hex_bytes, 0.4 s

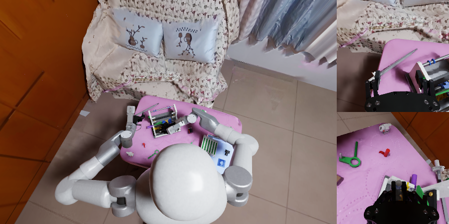R -66 1137 315, -82 53 -22, -46 -40 79, 11. L -227 1043 407, 6 57 82, 100 1 -8, 69. Camera 1262, -1 93 37, 100 2 0

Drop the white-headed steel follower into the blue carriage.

7078F473E74C820B72FFF800800800800800800003
